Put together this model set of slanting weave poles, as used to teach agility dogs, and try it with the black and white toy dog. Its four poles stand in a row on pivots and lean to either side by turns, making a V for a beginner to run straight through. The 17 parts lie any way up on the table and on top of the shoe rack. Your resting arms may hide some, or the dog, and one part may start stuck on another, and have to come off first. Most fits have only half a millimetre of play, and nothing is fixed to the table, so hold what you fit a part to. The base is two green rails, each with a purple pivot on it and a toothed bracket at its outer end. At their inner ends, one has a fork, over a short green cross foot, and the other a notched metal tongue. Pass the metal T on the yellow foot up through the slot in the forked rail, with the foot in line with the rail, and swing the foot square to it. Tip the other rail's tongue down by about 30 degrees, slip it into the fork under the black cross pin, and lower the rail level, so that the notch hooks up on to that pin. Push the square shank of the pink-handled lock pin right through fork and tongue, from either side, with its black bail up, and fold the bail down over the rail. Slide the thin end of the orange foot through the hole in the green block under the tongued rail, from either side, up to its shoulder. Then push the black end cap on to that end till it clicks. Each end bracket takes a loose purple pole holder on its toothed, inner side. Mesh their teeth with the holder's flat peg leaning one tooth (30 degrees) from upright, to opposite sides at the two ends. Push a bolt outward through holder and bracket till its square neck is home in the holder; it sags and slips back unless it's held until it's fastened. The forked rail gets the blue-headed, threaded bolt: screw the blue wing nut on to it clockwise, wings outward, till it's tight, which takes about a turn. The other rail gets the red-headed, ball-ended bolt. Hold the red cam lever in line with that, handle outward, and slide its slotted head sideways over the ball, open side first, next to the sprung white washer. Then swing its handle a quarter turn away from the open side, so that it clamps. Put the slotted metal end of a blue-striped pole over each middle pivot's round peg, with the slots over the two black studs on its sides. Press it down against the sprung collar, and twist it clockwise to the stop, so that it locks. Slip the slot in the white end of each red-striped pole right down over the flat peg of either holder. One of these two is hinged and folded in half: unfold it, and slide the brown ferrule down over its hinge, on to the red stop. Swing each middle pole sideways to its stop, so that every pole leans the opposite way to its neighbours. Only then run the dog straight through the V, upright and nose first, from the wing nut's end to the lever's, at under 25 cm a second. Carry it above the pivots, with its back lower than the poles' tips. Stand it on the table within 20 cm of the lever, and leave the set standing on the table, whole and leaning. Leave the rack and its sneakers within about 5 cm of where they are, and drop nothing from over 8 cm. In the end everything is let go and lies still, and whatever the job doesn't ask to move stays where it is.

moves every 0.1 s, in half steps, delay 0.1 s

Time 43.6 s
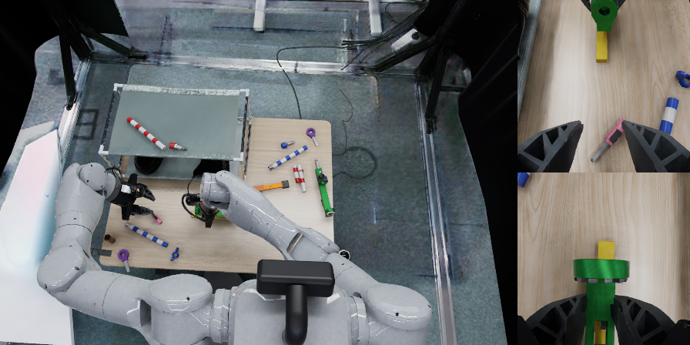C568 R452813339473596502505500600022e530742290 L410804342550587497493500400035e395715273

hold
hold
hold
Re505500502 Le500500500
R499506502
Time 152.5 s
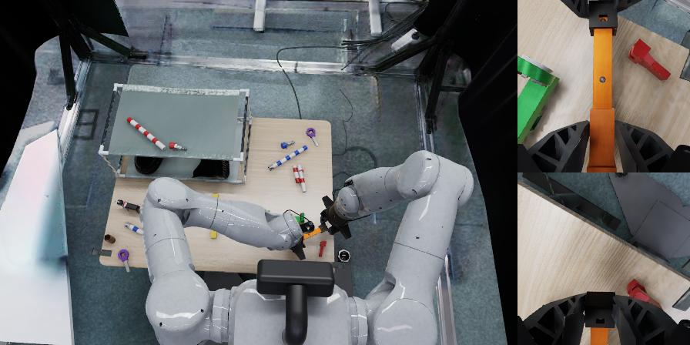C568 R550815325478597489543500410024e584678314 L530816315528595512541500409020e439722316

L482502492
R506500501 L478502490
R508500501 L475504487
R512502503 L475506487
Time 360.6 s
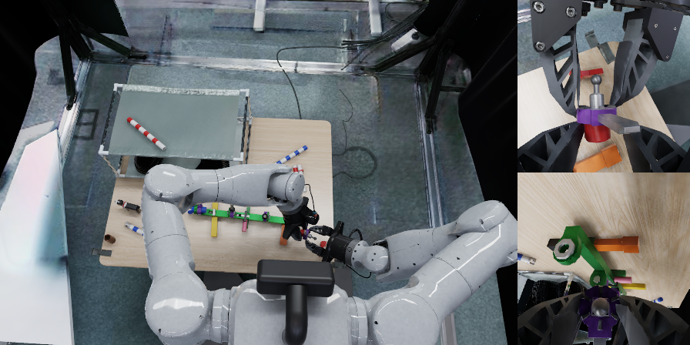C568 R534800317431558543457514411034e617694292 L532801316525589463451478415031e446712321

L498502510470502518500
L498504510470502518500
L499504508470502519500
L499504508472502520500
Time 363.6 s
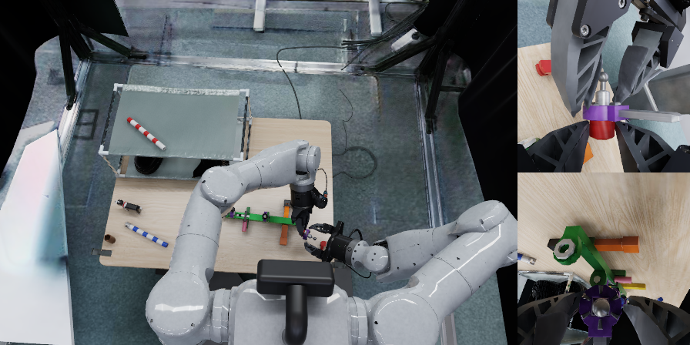C568 R534800317431558543457514411048e618693291 L532801317506573432457441432021e472715321

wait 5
R516486489
R530474481
R539468476
R540466478
R524478489
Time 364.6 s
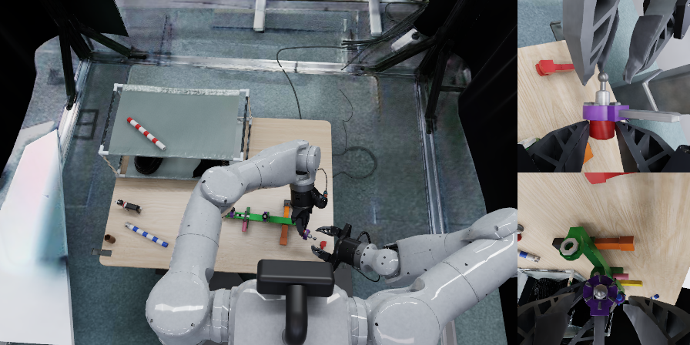C568 R541795312431558542458514411048e621689286 L532801317506573432457441432021e472715321

R507492499
hold
hold
hold
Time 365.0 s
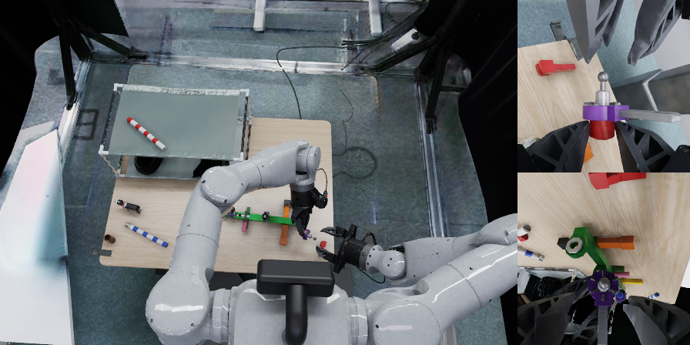C568 R542794312431558543457515411048e623687283 L532801317506573432457441432021e469715321

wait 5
L484500517508492501490
L470500535515484500490
L458496547520480498490
L456494546522480499490
R498508514493494491500 L460510541524478500490
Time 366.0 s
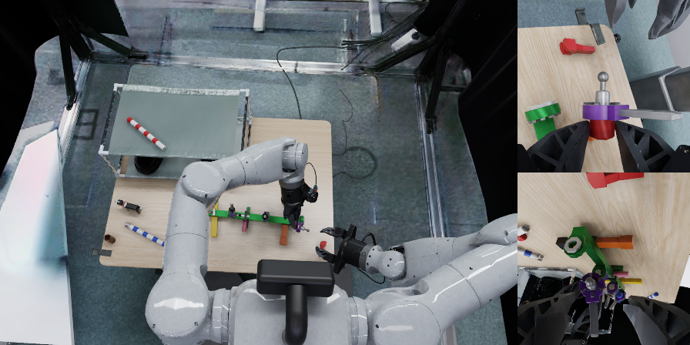C568 R541794312431558543457515411048e622686285 L524802326514582445467451419021e458712323

R497518527488488484500 L467526536525476498490
R493518545489482480500 L475542522522478499490
R495524550488482477500 L483550514520478500490e453520484
R494522554488480477506 L488548508518482499490
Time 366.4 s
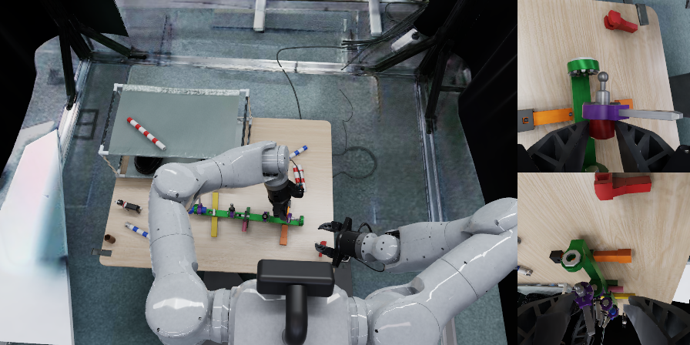C568 R541799318436571529468509406048e616682292 L519810333522591464483467407021e445713321

R495522552487480479506 L489542506516484498490
R495522552487482479506 L496522500507492499490
R495524550488482477500 L501504494
R495522541489484480500 L504496500
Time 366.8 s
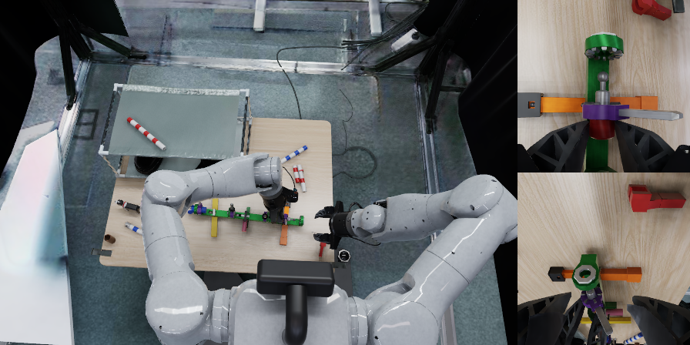C568 R540804327445583512482502402056e606679302 L517816333524593471489473404021e441716319

R496518535491488485500 L504498502
R498510519495494491500 L504498502
R500504511
hold
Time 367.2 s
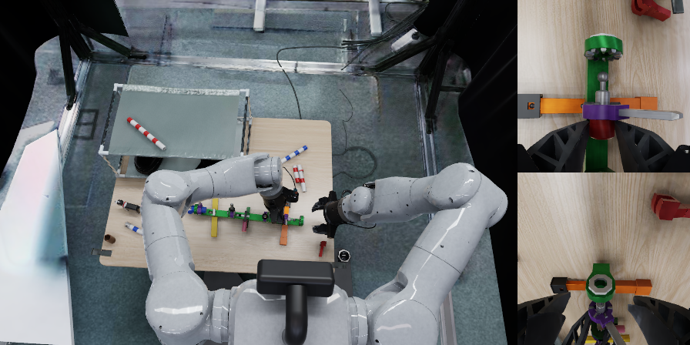C568 R539806331450586506487499401056e599679307 L517816333524593471489473404021e441716319

hold
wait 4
R490516502
R481530503
R480534500
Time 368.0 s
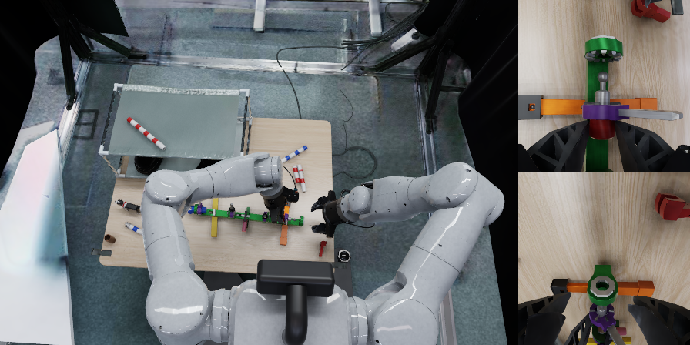C568 R537809332450587506487499401056e598681308 L517816333525593471489473404021e441716319

R489520500
R491516500
R489516504
R488518501
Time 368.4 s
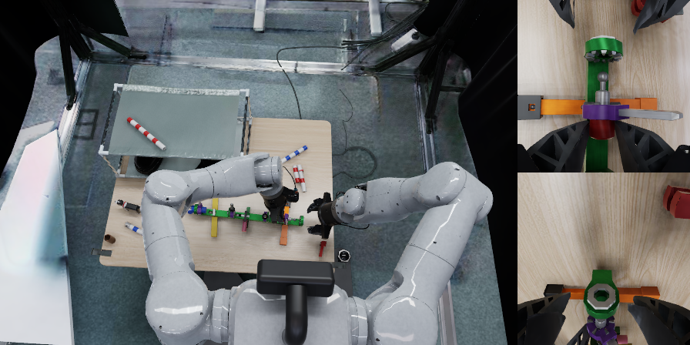C568 R535813332451587506487499401056e596685310 L517816333525593471489473404021e441716319

R491514500
R493512501
R493512501
R490512502
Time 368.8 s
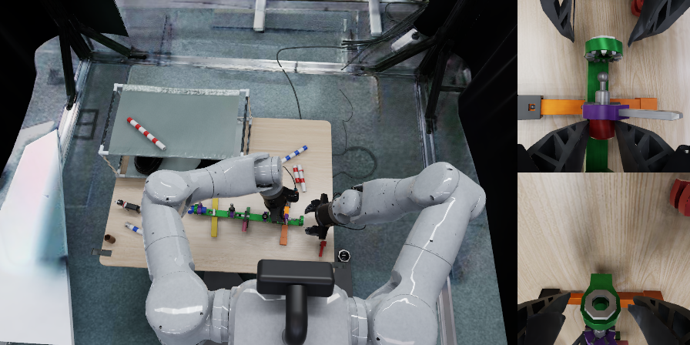C568 R534815332451587506487499401056e594687311 L517816333525593471489473404021e441716319

R491512500
R495506502
hold
hold
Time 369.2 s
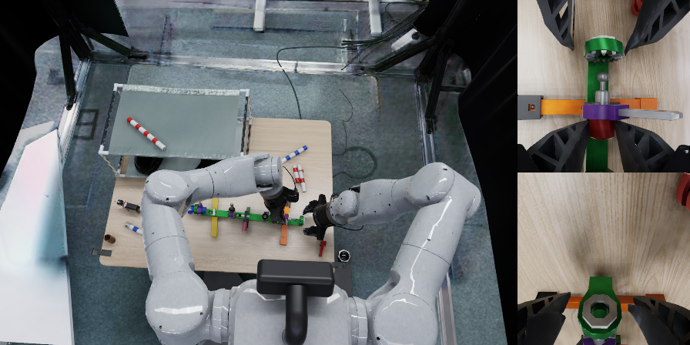C568 R533817332451587506487499401056e593689312 L517816333525593471489473404021e441716319

hold
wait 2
R500500500501500503465
R500500500501500503465
R503502499500500500477
